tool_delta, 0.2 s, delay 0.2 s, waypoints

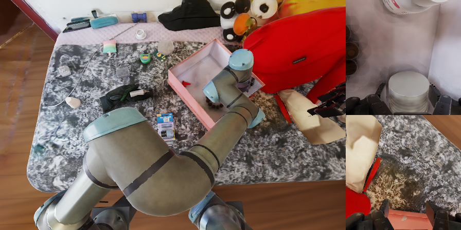R 475 422 148, 3 100 -1, -72 2 -69, 61. L 371 681 291, 44 90 -3, 72 -34 60, 70. Camera 713, 2 97 26, 100 -2 0

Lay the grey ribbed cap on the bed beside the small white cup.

R501500499500500500501 L500500501500499500447
